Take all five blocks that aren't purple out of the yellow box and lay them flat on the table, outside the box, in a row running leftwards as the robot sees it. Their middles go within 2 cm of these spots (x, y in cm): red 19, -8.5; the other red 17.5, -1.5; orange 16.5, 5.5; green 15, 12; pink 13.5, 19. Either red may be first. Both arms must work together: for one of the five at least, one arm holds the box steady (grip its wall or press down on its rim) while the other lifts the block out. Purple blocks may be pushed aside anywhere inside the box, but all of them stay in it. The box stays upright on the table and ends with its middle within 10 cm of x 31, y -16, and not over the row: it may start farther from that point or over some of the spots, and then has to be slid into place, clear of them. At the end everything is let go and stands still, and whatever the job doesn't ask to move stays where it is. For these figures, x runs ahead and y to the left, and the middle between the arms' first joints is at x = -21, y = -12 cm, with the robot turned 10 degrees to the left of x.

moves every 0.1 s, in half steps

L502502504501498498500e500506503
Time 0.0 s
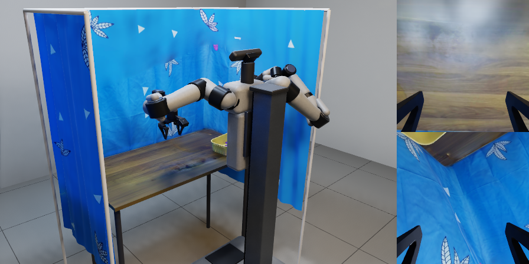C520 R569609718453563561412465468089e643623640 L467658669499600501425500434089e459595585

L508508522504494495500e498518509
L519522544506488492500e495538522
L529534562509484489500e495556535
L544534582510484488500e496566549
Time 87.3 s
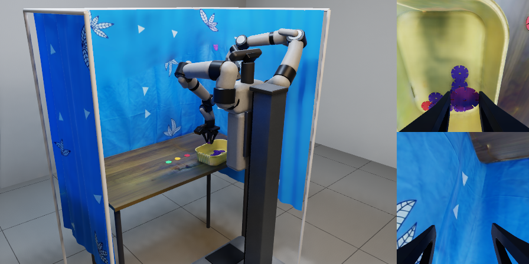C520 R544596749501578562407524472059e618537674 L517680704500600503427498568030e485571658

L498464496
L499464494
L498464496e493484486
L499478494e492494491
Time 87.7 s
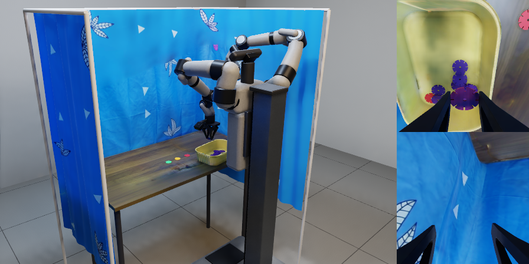C520 R544596749501578562407524472059e618537674 L518674704500600502427499568030e485568656

L499492494
L498498493
L498498493
L498498493
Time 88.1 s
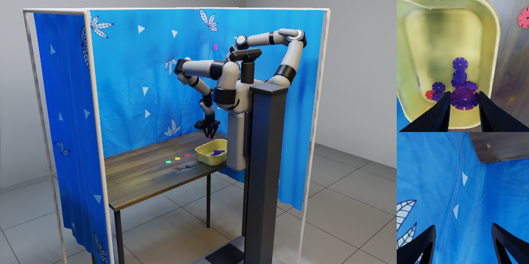C520 R544596749501578562407524472059e618537674 L518673704501600502426499568030e484568656

L498498496
hold
hold
hold
L472508503500490500500e491506492
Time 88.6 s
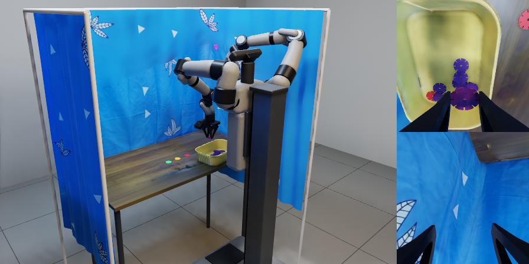C520 R544596749501578562407524472059e618537674 L517673703501600502426499567030e483568654

L394536506501462496500e462524471
L293572488502428491500e430546440
L205604437499404494500e413562414
L306572437497438497500e446542440
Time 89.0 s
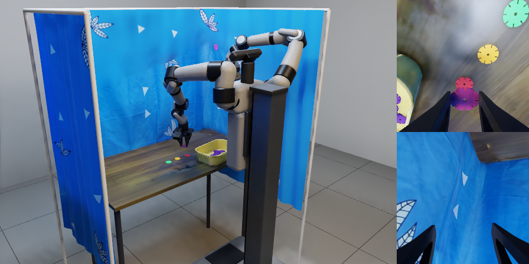C520 R544596749501578562407524472059e618537674 L475687697501600502404501528030e472575644

L325570401496446502500e456540441
L339568387500446500500e463542438
L325560373496448507500e465536438
L412532412493474505500e482516465
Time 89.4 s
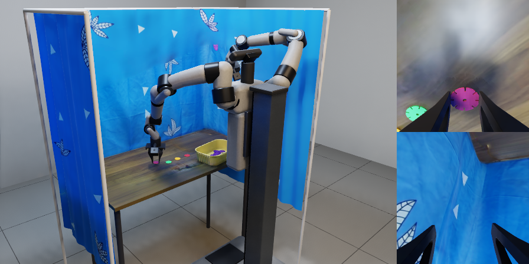C520 R544596749501578562407524472059e618537674 L443698673497600498400497495030e465582633

L502508501
L520498532507504498500
L506498515
L499498507
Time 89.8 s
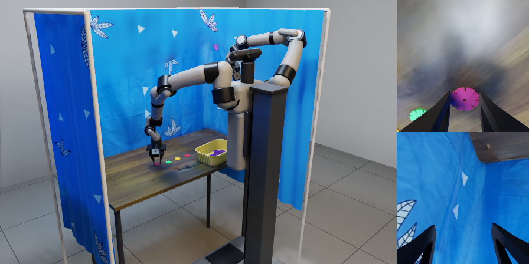C520 R544596749501578562407524472059e618537674 L446699675499600499400499496030e465583633

L498498506
L496498505
L497498503
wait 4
L500512500
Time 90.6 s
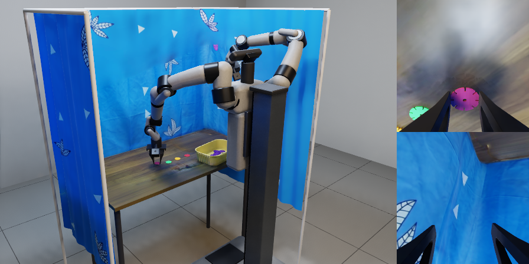C520 R544596749501578562407524472059e618537674 L445699676499600501400499496030e465583633

L500524500
L503524500
L504522498
L503516503
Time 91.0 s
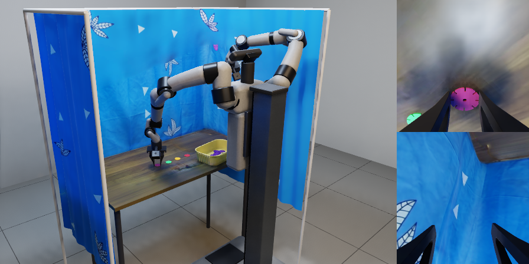C520 R544596749501578562407524472059e618537674 L446702676500600501400500495030e465585633

L500512503500500500516
L500506500500500500516
L500504500500502500511
L502502501
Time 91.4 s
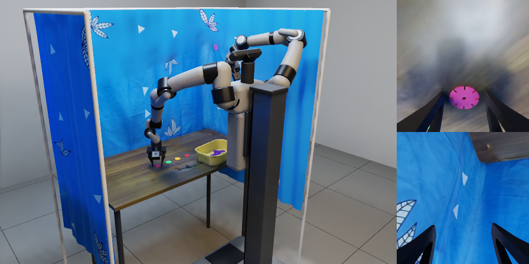C520 R544596749501578562407524472059e618537674 L446702676500600501400500495044e465585633

L503490500e495500488
L503478500e493492484
L501476493
L497476487496500502461
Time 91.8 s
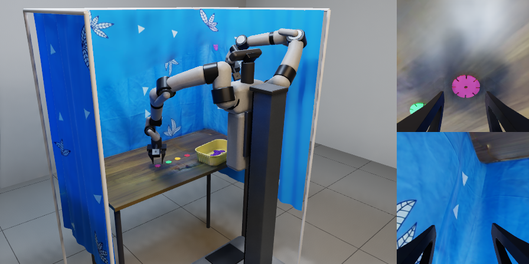C520 R544596749501578562407524472059e618537674 L446698677500600502400500495037e464584631

L497470495497500500461
L498468496497500500475
L502468494
L502468494498500499505
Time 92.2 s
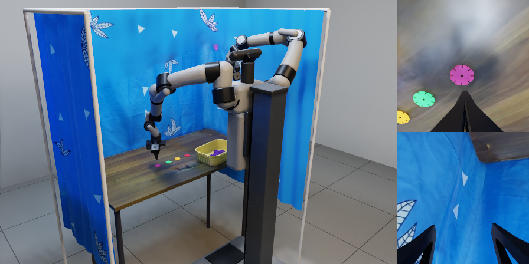C520 R544596749501578562407524472059e618537674 L445692678499600502400499495000e464579630

L502470494498500499505
L502472494498500499505e495486481
L505472494498500499505e496488479
L501472496500500500505
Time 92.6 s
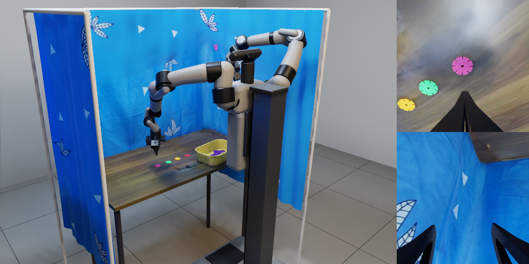C520 R544596749501578562407524472059e618537674 L445687678499600502400499495000e464576627

L504472493497500500505
L499468494497500500505
L501468496498500499505
L502470494498500499505
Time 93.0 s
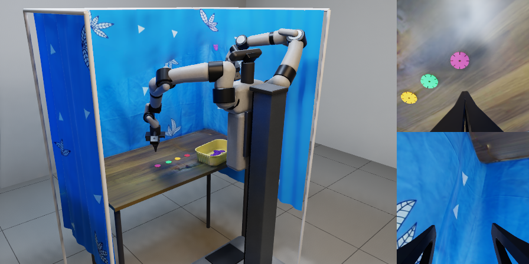C520 R544596749501578562407524472059e618537674 L444681678498600502400498495000e465572625

L505468494497500497505
L507478495497500497505
L505478497500500497505e497496482
L508476494500500497505e495496478
